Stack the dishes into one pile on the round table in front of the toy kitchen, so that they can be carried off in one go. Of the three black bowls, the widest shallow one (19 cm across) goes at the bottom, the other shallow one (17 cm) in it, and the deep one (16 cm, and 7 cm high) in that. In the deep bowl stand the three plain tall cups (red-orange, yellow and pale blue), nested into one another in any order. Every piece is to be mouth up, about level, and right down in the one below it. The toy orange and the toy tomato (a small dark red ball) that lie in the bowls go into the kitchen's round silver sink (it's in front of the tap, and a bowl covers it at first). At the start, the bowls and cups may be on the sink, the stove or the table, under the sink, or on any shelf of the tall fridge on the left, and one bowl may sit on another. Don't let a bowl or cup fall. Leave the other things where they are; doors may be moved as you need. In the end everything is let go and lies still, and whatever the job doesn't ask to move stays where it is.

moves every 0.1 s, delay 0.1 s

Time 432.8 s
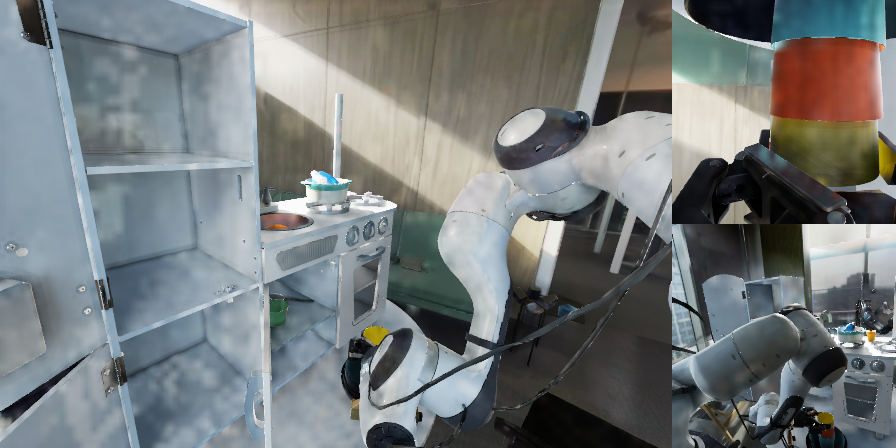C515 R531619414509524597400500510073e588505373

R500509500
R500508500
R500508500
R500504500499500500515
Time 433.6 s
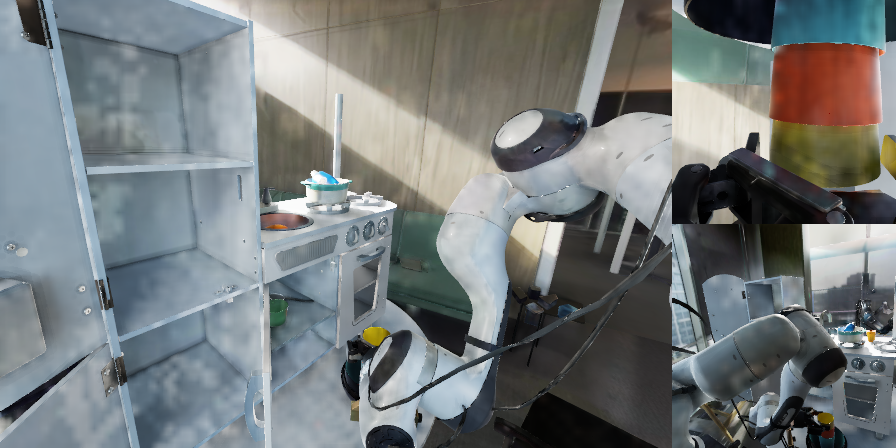C515 R531620414509524597400500510088e587505373

R501498501
R501498501
R501498501
R501498501
R501498501
R500492493
R499486486
R498473473
R500460464
R502448459
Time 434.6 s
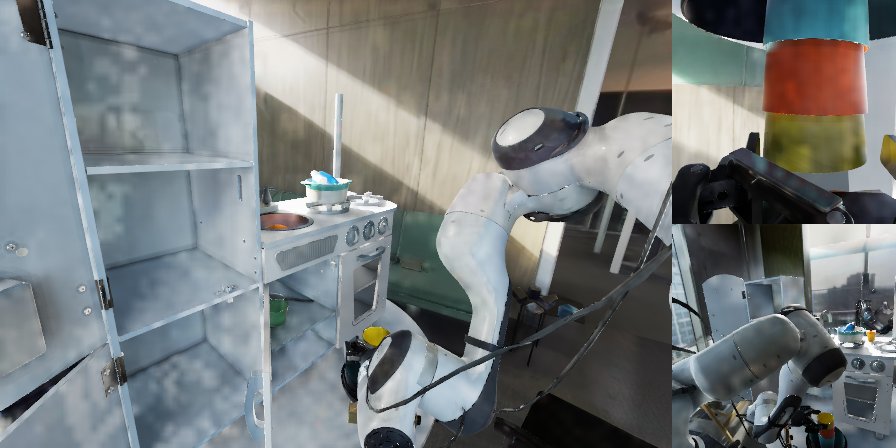C515 R528616409509525596400499509088e587503373

R504441459
R506446467e517470492
R508453474e520477494
R510469485501500497500
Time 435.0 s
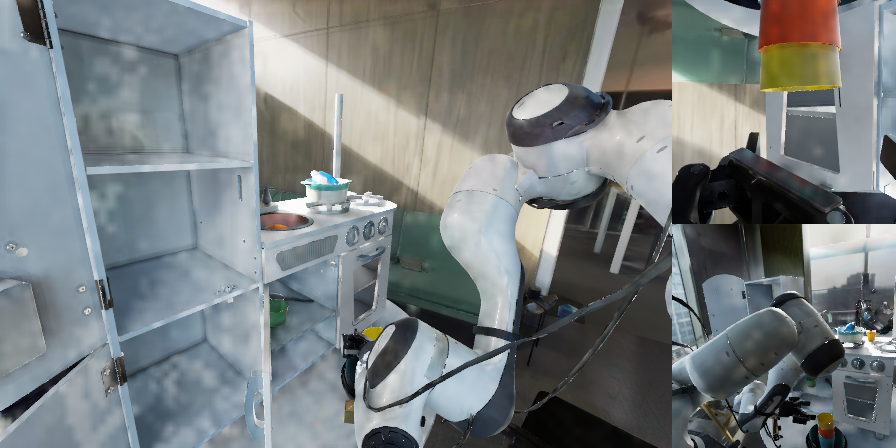C515 R526603398508525596400497509088e589498371

R511481492501500497500
R509488497501501496500
R507490499501500496500
R504490500501500496500
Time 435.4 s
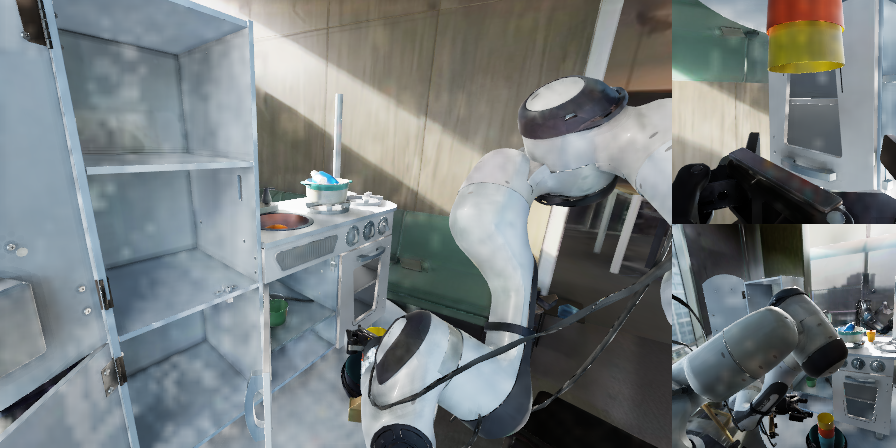C515 R528600396508526596400497509088e592496371

R504490500501500497500
R504491500501500497500
R504493500
R503496500
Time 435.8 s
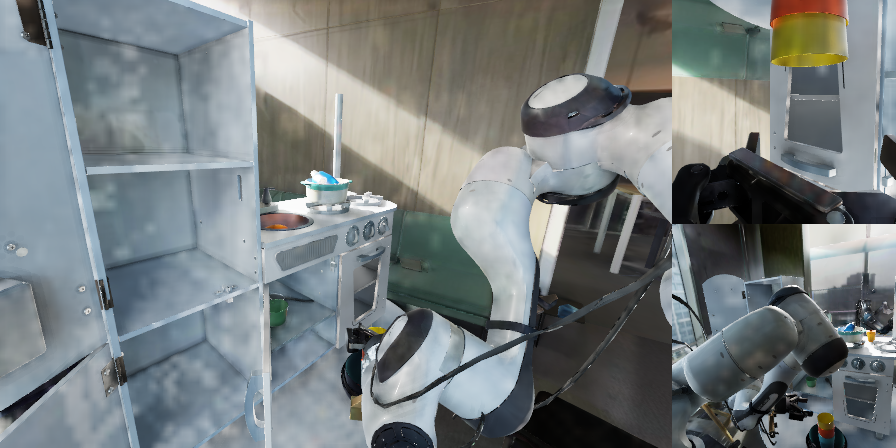C515 R529598396509525596400499509088e592495371

R501498500
hold
hold
hold
